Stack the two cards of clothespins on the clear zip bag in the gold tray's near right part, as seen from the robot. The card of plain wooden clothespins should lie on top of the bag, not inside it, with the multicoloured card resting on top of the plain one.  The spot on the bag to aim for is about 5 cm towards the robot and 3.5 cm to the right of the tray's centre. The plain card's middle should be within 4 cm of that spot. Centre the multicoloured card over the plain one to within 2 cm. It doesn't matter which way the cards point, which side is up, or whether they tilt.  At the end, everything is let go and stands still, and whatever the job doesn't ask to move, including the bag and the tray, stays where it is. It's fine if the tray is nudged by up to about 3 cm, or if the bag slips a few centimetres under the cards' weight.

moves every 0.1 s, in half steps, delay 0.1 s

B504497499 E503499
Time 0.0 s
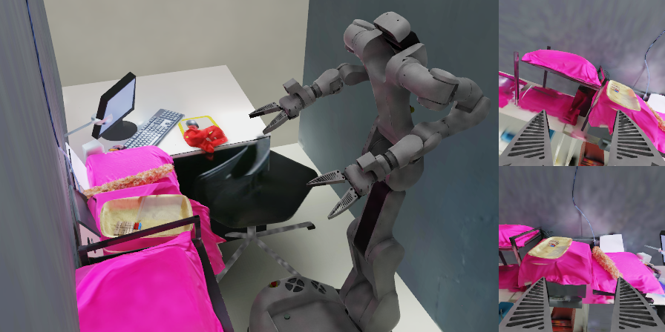C534 R502765715413532463461501592119e661723756 L548765595414536464453470583119e696723669 E500536

B507494500
B511490500
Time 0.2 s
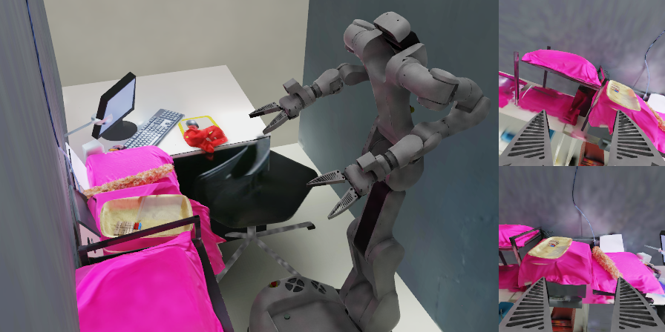C534 R502765715413533463461501592119e661723756 L548765595414536464453470583119e696723669 E500536

B514488500
B515486500
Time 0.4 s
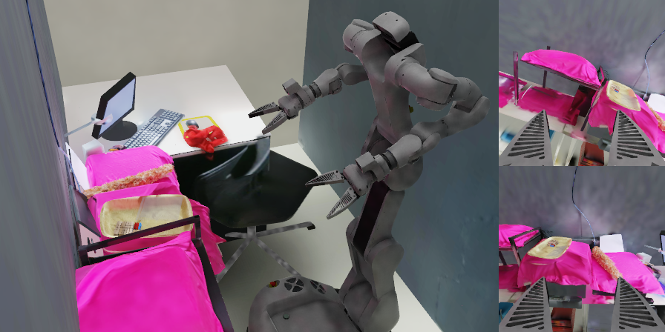C534 R500765716413533463461501592119e660723756 L547765596414536464453470583119e695723669 E500536

B516485500
B516485500
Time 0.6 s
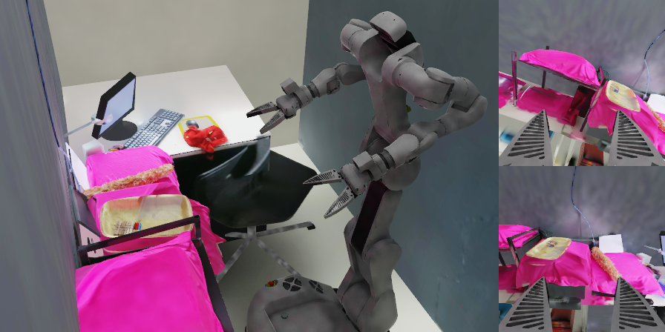C534 R498765717413532463461501592119e658723757 L545765596414536464453470583119e693723670 E500536

B516485500
B516485500
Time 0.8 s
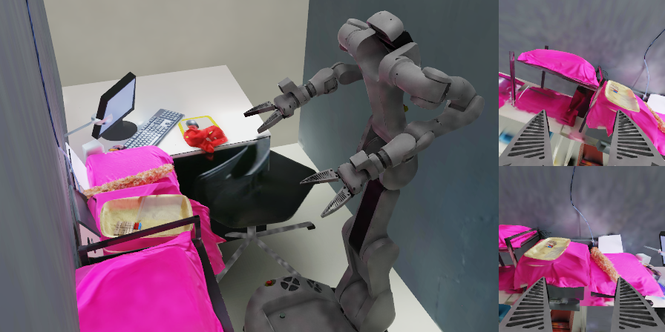C534 R496765718413532463461501592119e656723758 L543765597414536464453470583119e691723671 E500536

B517485500
B517485500
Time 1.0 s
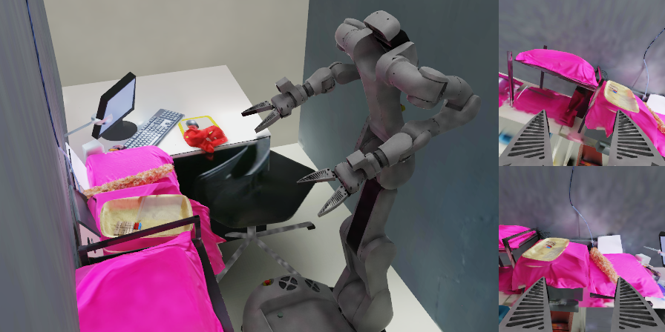C534 R494765718413532463461501592119e653723759 L540765598414536464453470583119e688723672 E500536

B517485500
B516485500
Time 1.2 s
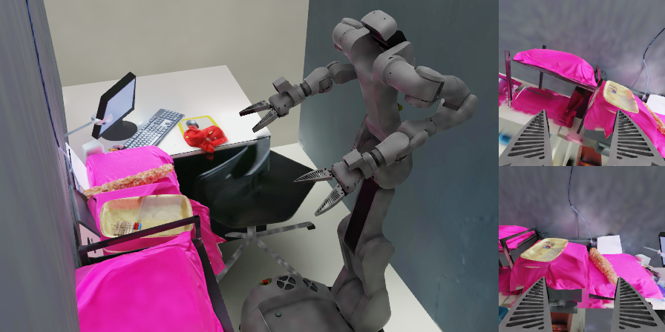C534 R491765719413532463461501592119e651723760 L538765599414536464453470583119e686723673 E500536

B516485500
B516485500
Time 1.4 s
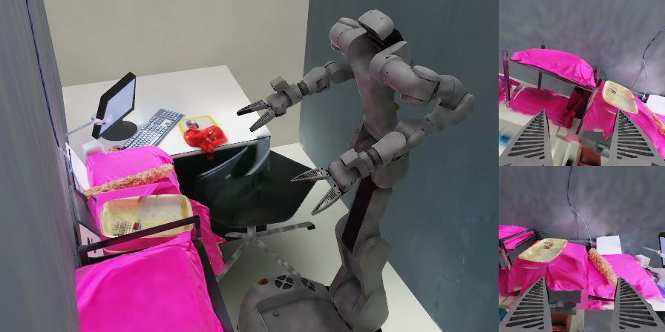C534 R489765720413532463461501592119e649723761 L536765600414536464453470583119e684723674 E500536

B516485499
B516485500
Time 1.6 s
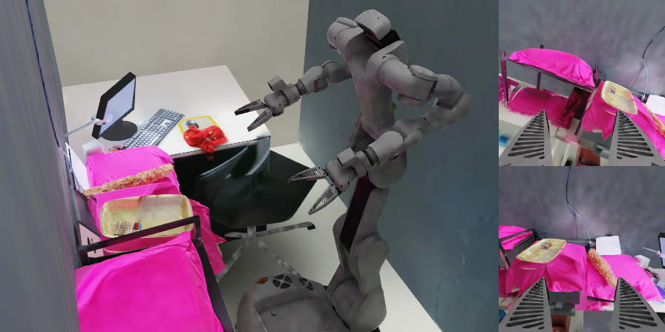C534 R487765721413532463461501592119e646723761 L533765601414536464453470583119e681723674 E500536

B517485500
B517485500
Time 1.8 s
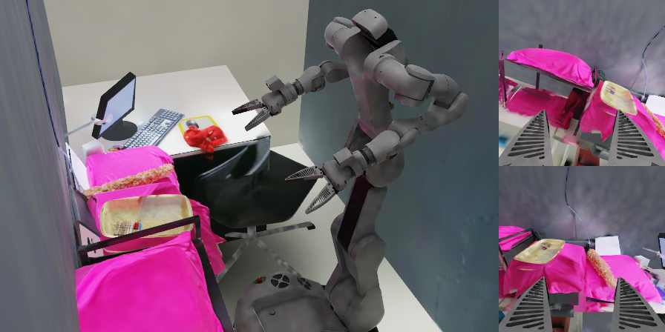C534 R484765722413532463461501592119e644723762 L531765602414536464453470583119e679723675 E500536

B517485500
B516485500
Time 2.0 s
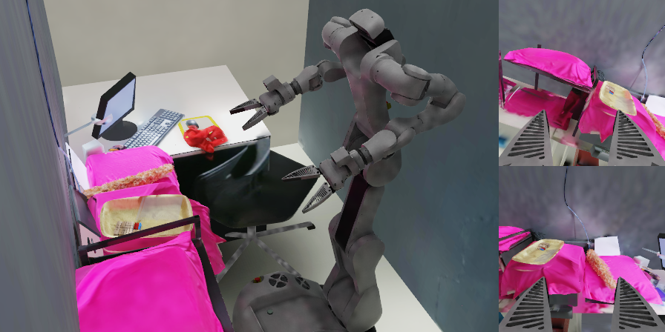C534 R481765723413532463461501592119e641723763 L528765603414536464453470583119e676723676 E500536

B516485500
B516485500
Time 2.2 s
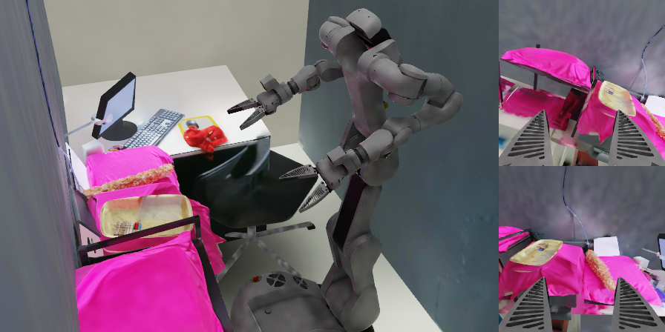C534 R479765724413532463461501592119e639723764 L526765604414536464453470583119e674723677 E500536

B516485500
B516485500
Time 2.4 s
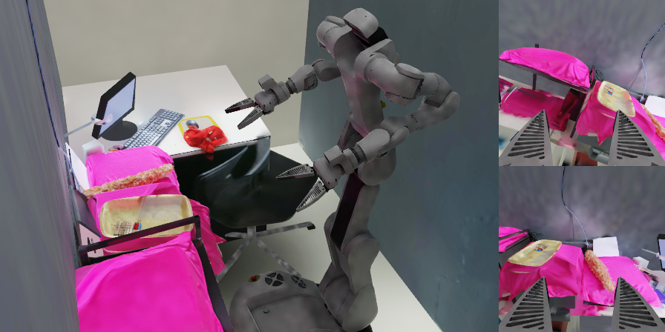C534 R477765725413532463461501592119e636723765 L523765605414536464453470583119e671723678 E500536

B517485500
B517485500
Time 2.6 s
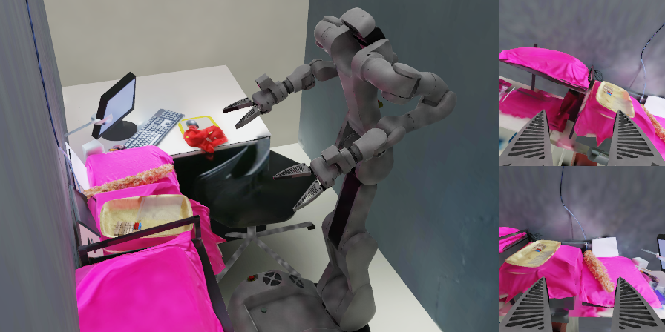C534 R475765726413532463461501592119e635723766 L522765605414536464453470583119e670723679 E500536

B517485500
B516485500
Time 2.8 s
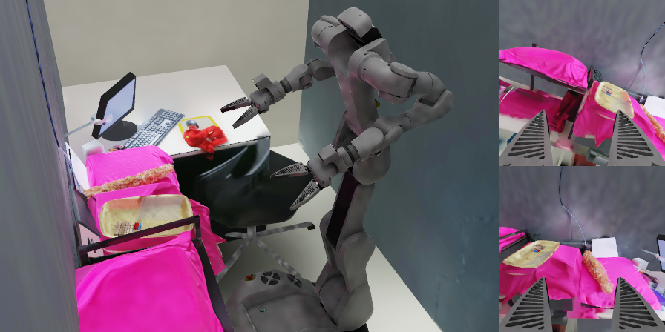C534 R472765726413532463461501592119e632723767 L519765606414536464453470583119e667723680 E500536

B516485500
B516485500
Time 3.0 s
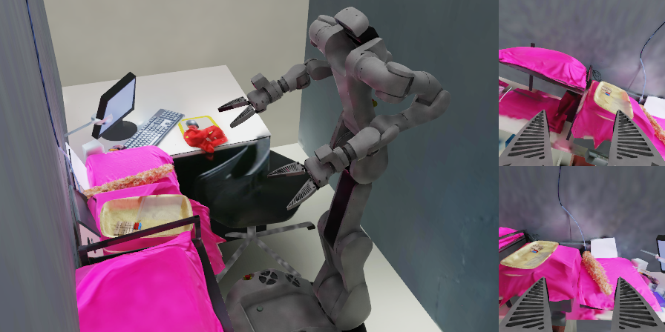C534 R470765727413532463461501592119e630723768 L517765607414536464453470583119e665723681 E500536

B516485500
B516485500
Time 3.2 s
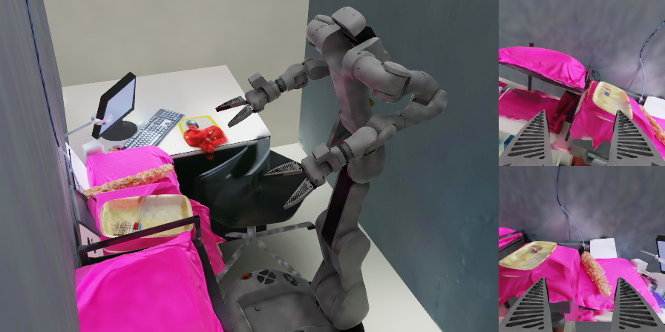C534 R468765728413532463461501592119e627723769 L515765608414536464453470583119e663723682 E500536

B516485500
B516485500
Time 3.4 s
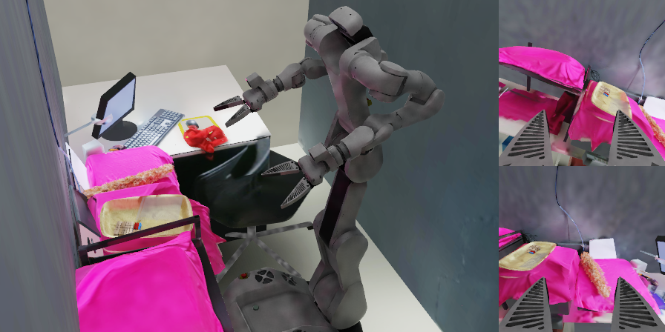C534 R465765729413532463461501592119e625723770 L512765609414536464453470583119e660723683 E500536

B517485500
B517485500
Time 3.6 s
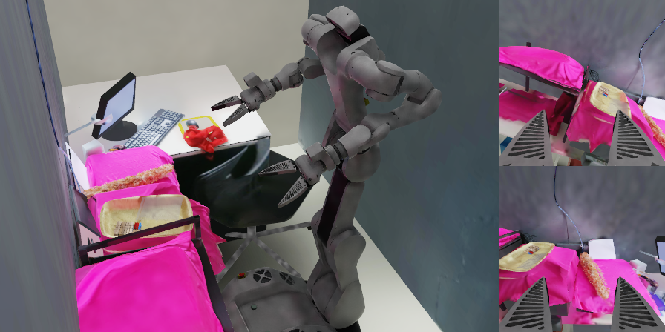C534 R463765730413532463461501592119e623723770 L510765610414536464453470583119e658723683 E500536

B517485500
B513489500
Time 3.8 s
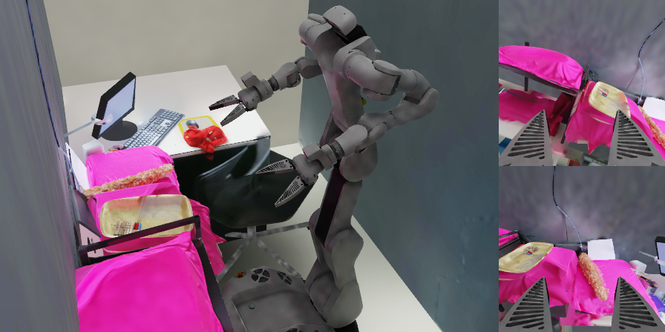C534 R461765731413532463461501592119e620723771 L507765611414536464453470583119e656723684 E500536

B509492500
B505495500
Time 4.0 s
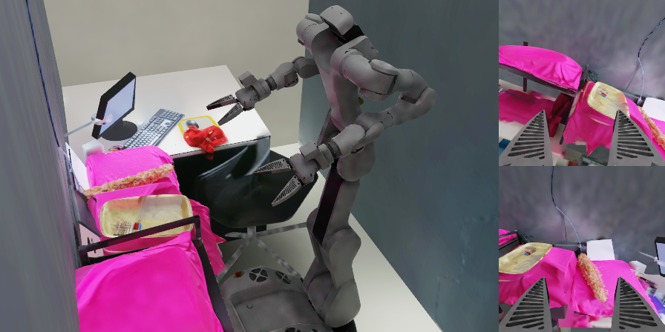C534 R458765732413532463461501592119e618723772 L505765612414536464453470583119e653723685 E500536

hold
hold
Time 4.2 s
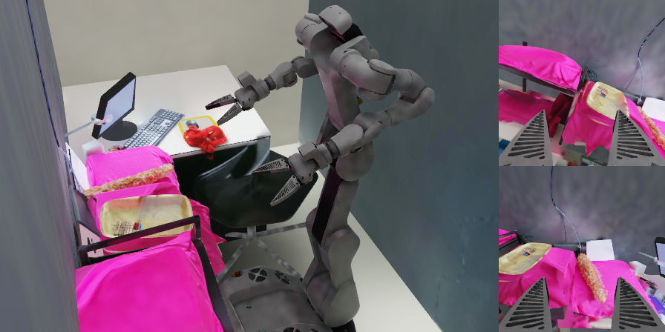C534 R458765732413532463461501592119e618723772 L505765612414536464453470583119e653723685 E500536

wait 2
L472504506499506497500
L444508510497510492500
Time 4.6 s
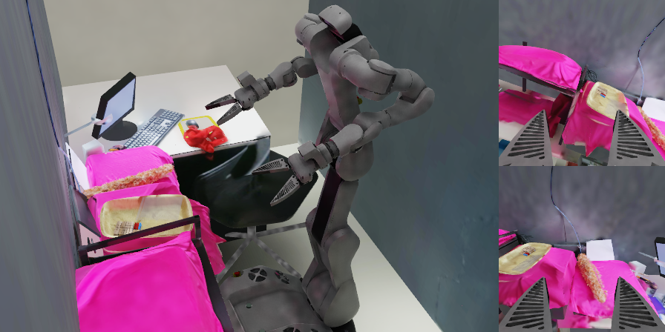C534 R458765732413532463461501592119e617723772 L504765612414536465453470583119e652725684 E500536

L402508515494518489493e433638385
L373506521492522488493e386662358
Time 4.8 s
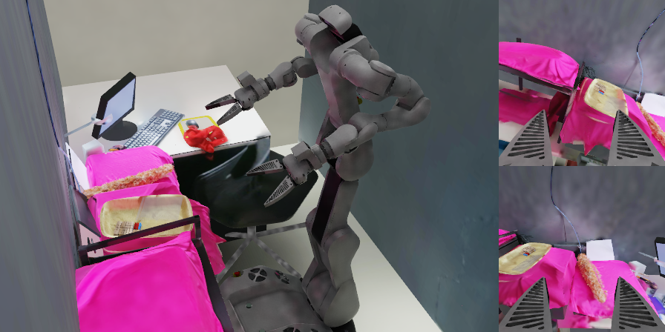C534 R458765732413532463461501592119e617723772 L498767614414540468455472585117e647734678 E500536

L357502523490526487489
L356500522490524487492
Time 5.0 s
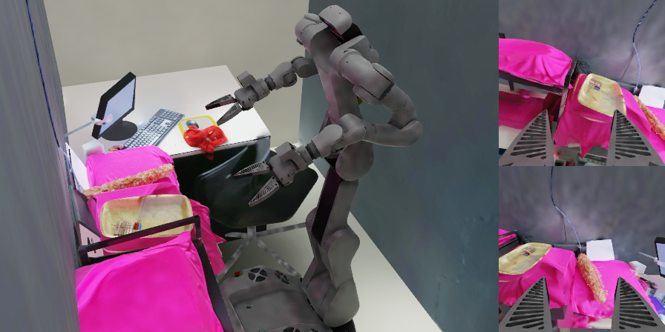C534 R458765732413532463461501592119e617723772 L486770616414544474461476589109e636749665 E500536

L355500513489522489489
L359504504489520489493
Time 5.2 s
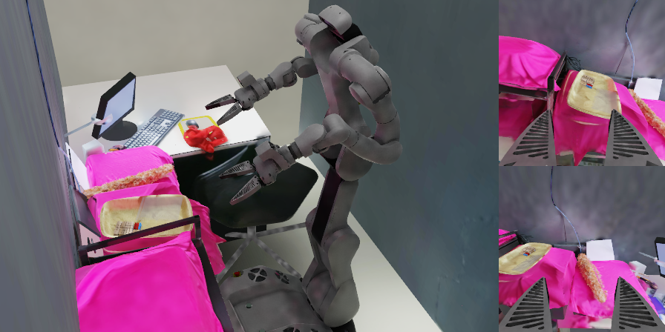C534 R458765732413532463461501592119e617723772 L469772620414548482469481593099e613761651 E500536

L361510492488516487489
L363512489489516485492e357470323
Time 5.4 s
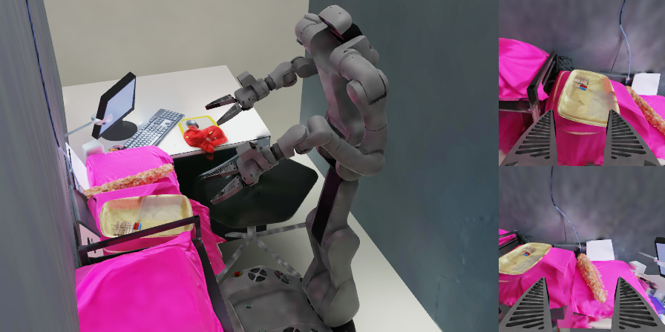C534 R458765732413532463461501592119e617723772 L459773621415550485473483595093e602764642 E500536

L358522472487516480492e348450336
L349524453486516481500e339432359
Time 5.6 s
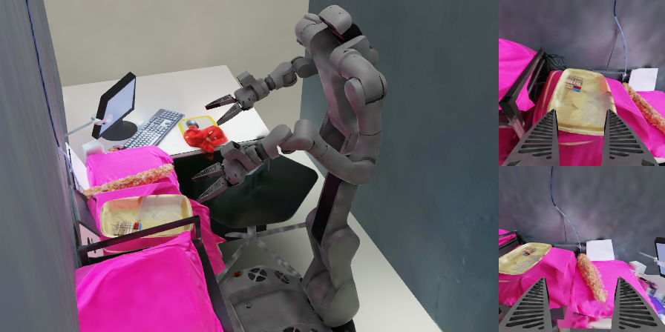C534 R458765732413532463461501592119e617723772 L447776623417555489479486597086e590761628 E500536

L356514439486514486500
L368516448488514487500
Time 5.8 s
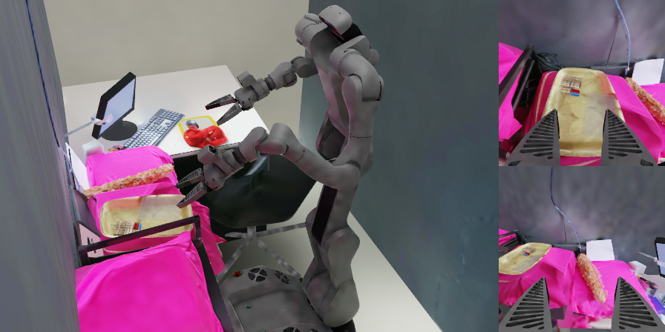C534 R458765732413532463461501592119e617723772 L433780620421560493484492598083e575755615 E500536

L371514440488512487500
L371514434490510487500e381372427
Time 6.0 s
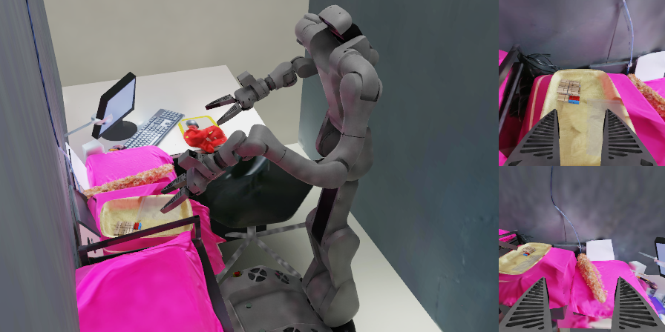C534 R458765732413532463461501592119e617723772 L420784618424565496490495599083e562746608 E500536

L387506434491508490500e394376447
L402496431492506493500
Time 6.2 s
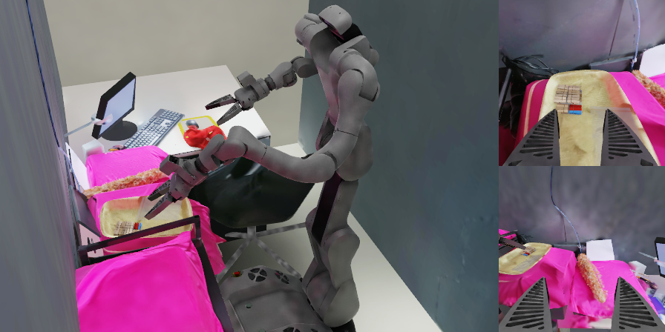C534 R458765732413532463461501592119e617723772 L409789615427569498495498600083e551735602 E500536

L426492449493504495500
L442490462494502498500
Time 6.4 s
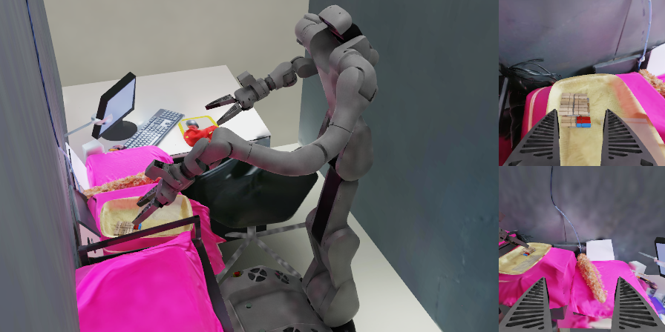C534 R458765732413532463461501592119e617723772 L401790610430571498498501600083e543725600 E500536

L468490483
L487488490
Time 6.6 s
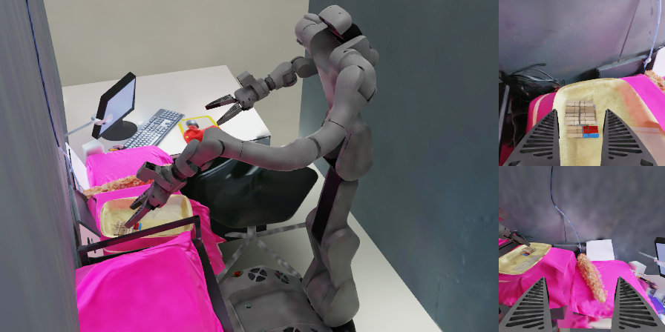C534 R458765732413532463461501592119e617723772 L396790607430572498499502600083e538720600 E500536

L496494494
L498498495
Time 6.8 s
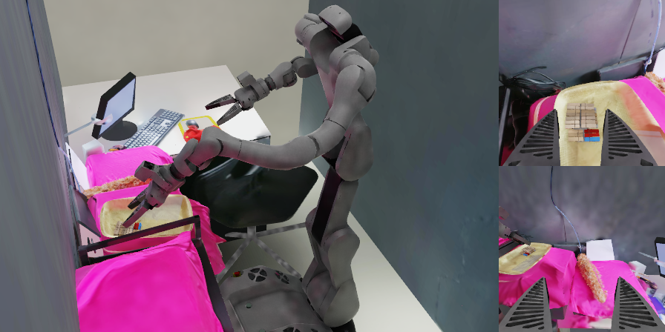C534 R458765732413532463461501592119e617723772 L396789607430571498499502600083e537719600 E500536

L498498495
L498496495
L498496495
hold
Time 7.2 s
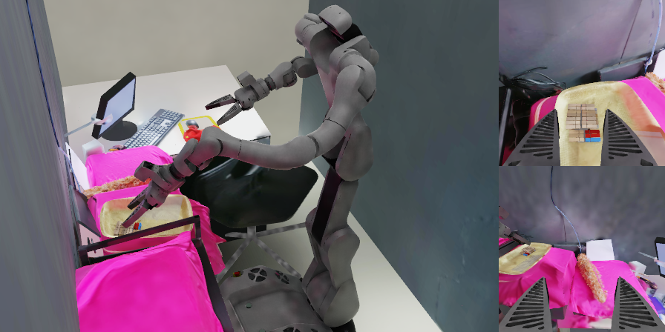C534 R458765732413532463461501592119e617723772 L395789606430571497499502600083e537719600 E500536

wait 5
L488520502500500500495
L477540504500500500495
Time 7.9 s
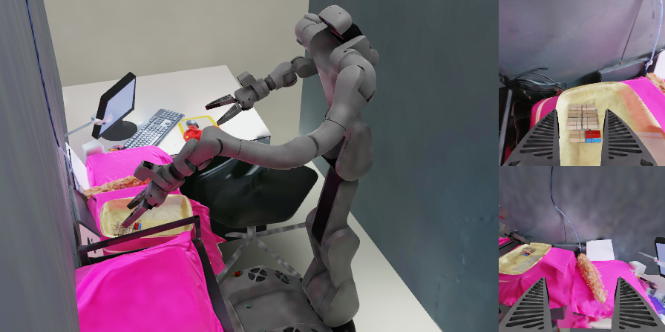C534 R458765732413532463461501592119e617723772 L395790606430571497499503600082e536719601 E500536

L474548505500500500495
L477548504
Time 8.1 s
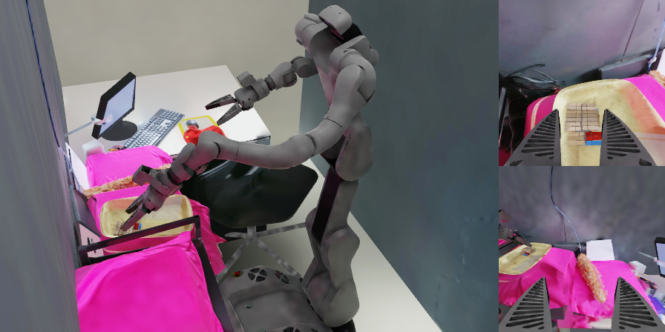C534 R458765732413532463461501592119e617723772 L393795606430572497499503600077e534718602 E500536

L486536503
L495522502
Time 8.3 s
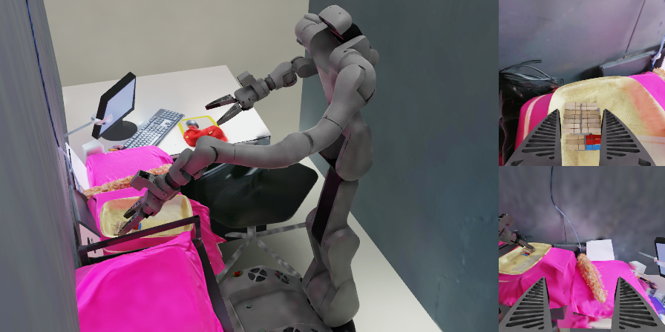C534 R458765732413532463461501592119e617723772 L391799607430571497499503600076e532718604 E500536

L500514500
L501512498
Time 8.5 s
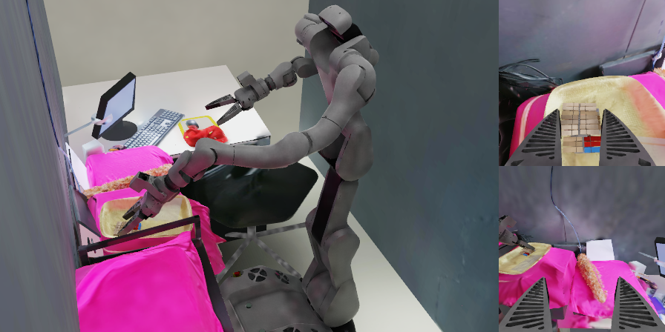C534 R458765732413532463461501592119e617723772 L390800607430571497499503600076e532718605 E500536

L503510499501500498495
L504508500501500498495
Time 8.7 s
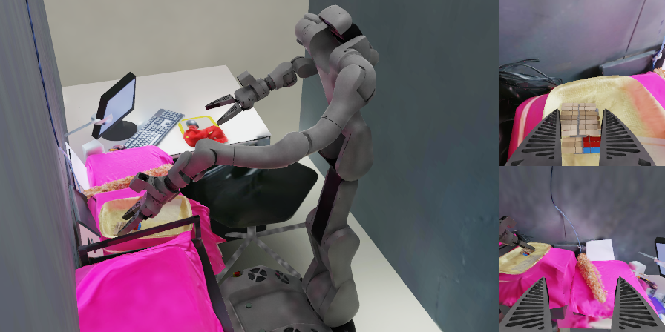C534 R458765732413532463461501592119e617723772 L390801607430571498499502600073e532718605 E500536

L503504497500500500492
L503502499500500500492
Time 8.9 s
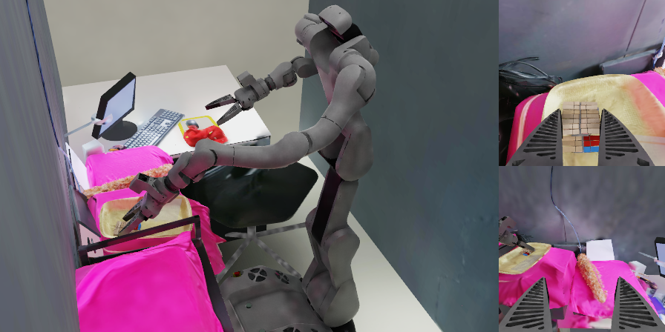C534 R458765732413532463461501592119e617723772 L390801607430571498499502600069e532718605 E500536

L503504499500500500492
L501504498500500500492
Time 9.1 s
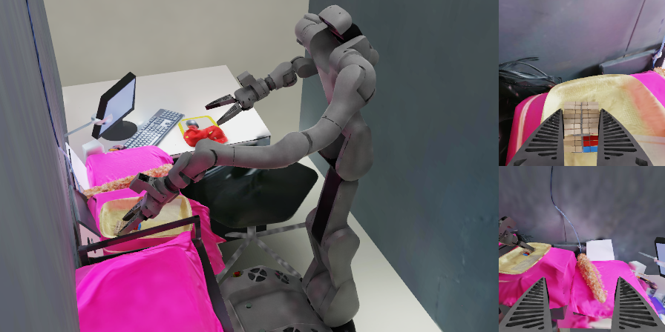C534 R458765732413532463461501592119e617723772 L390801607430571498499502600064e532718605 E500536

L501502498500500500495
L501502498500500500495
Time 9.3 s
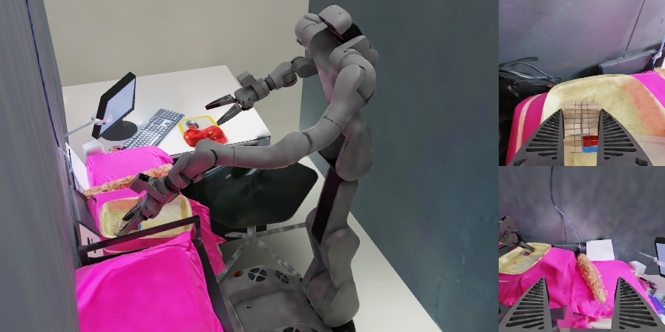C534 R458765732413532463461501592119e617723772 L390801607430571498499502600064e532718605 E500536

L503490499500500500506
L503476499
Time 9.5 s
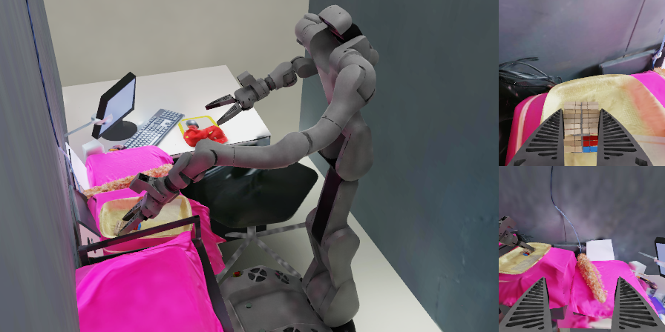C534 R458765732413532463461501592119e617723772 L390801607430571498499502600064e532718605 E500536

L501456496
L501440498
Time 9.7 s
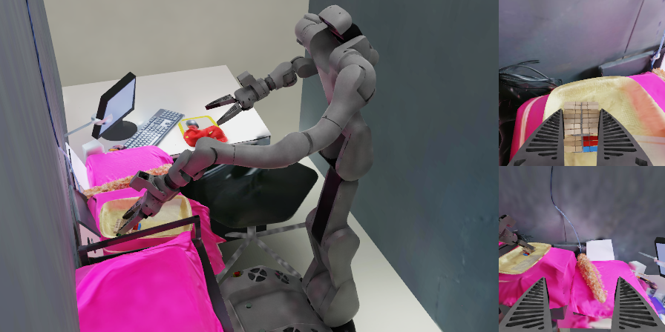C534 R458765732413532463461501592119e617723772 L390798607430571498499503600064e532718604 E500536

L499456497
L501484498
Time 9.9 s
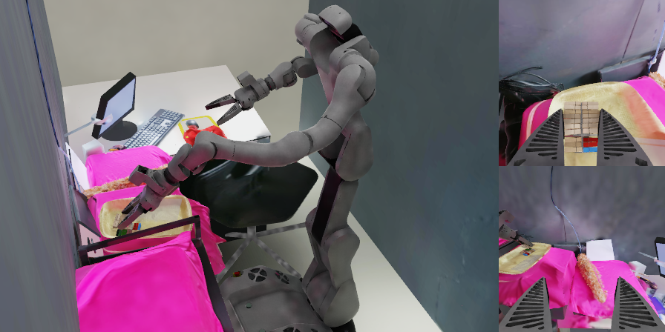C534 R458765732413532463461501592119e617723772 L390793607430571498499503600064e532717603 E500536

hold
hold
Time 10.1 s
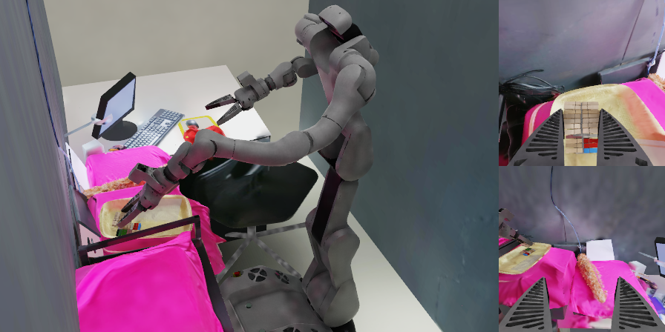C534 R458765732413532463461501592119e617723772 L390792607430571497499503600064e532716603 E500536

hold
hold
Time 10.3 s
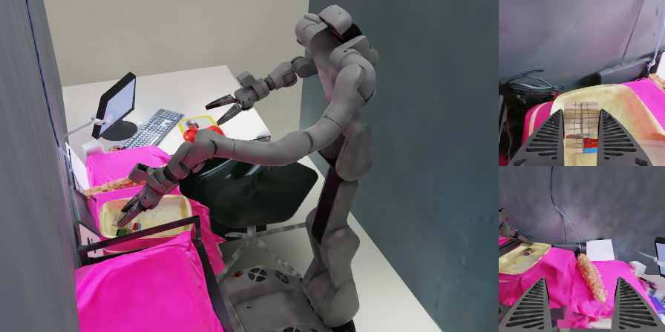C534 R458765732413532463461501592119e617723772 L390792607430571497499503600064e533716603 E500536

hold
hold
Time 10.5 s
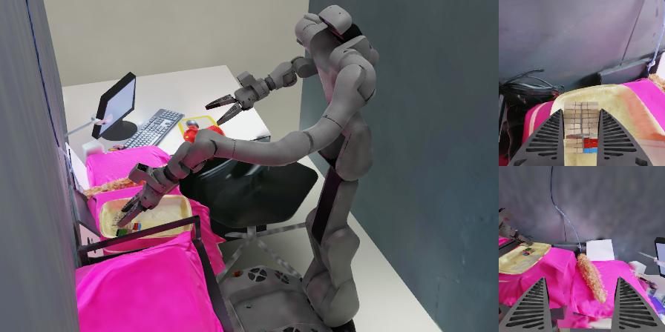C534 R458765732413532463461501592119e617723772 L390791607430571498499503600064e533716603 E500536

hold
L519500518504500500500
L535500536511500500500
